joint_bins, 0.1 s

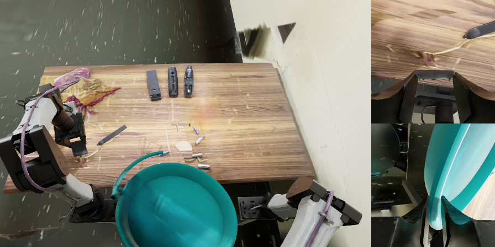R joints 138 98 96 -84 36 28, -158 -53 219, 34 48 -81, 86 20 48, 15. L joints 23 93 66 -58 0 7, 242 416 85, 7 3 -100, 28 -96 -1, 51. Camera -124 14 876, 49 -3 -87, -2 -100 2

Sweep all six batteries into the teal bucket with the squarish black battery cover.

131 134 133 127 127 132 1 125 125 125 130 128 127 31
